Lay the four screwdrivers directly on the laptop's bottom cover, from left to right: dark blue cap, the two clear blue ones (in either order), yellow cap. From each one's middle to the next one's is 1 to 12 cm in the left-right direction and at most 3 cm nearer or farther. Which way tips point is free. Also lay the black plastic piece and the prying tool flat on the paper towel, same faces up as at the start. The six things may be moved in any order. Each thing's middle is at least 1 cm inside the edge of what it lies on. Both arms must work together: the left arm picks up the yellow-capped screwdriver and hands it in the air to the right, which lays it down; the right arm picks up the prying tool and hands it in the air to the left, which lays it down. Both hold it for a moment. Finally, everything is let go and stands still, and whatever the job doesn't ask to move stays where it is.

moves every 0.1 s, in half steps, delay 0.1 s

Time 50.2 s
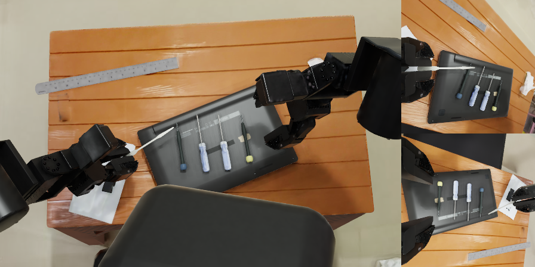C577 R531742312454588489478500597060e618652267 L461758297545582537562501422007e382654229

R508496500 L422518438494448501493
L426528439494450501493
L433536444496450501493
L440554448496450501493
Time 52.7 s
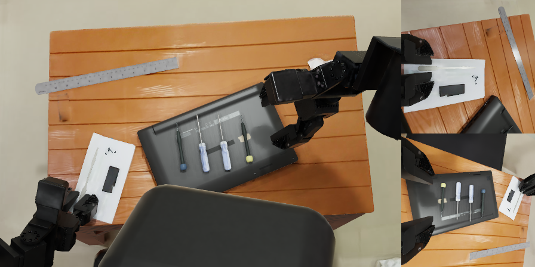C577 R532741312454588489478500597060e620652266 L438775281514584553596501473017e382655217

hold
hold
hold
hold
L500474500500500500540
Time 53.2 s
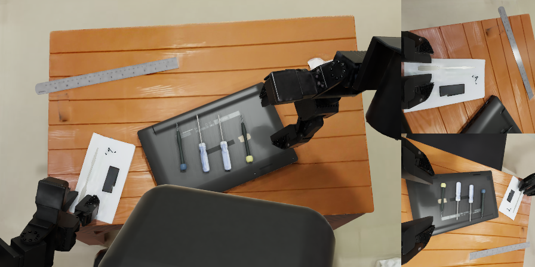C577 R532741312454588489478500597060e620652266 L438775281514584553596500473020e382654217

L500446500500500500540
L508408500500500500540
L514384497500500500524
L516400498501502498512
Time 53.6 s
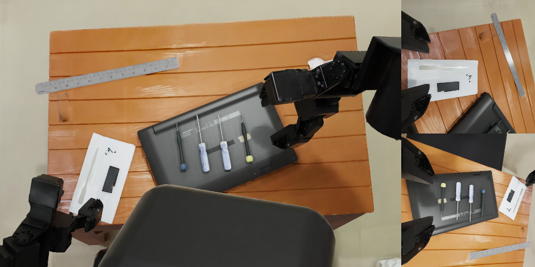C577 R532741312454588489478500597060e620652266 L438762280514584552596500474061e378645219

L512428499502502500505
L504466499
L502488501
hold
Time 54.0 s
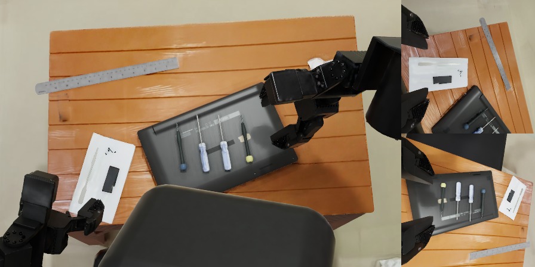C577 R532741312454588489478500597060e620652266 L440750280515584553596500473070e375635220

hold
hold
hold
hold
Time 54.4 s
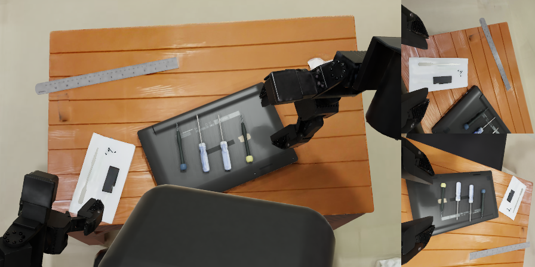C577 R532741312454588489478500597060e620652266 L440750280515584553596500473070e375635220

hold
hold
hold
hold
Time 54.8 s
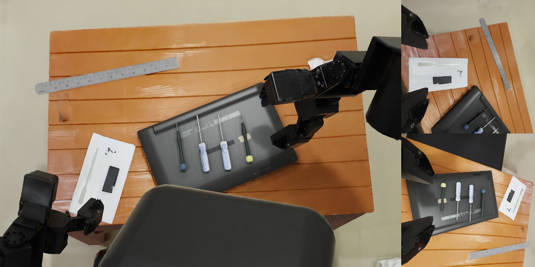C577 R532741312454588489478500597060e620652266 L440750280515584553596500473070e375635220

hold
hold
hold
hold
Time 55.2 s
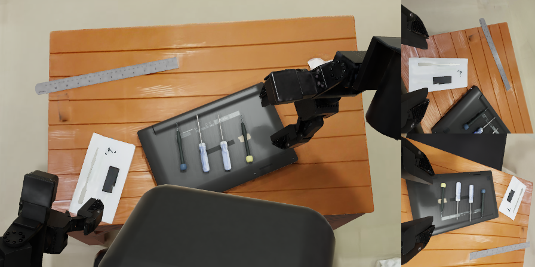C577 R532741312454588489478500597060e620652266 L440750280515584553596500473070e375635220

done
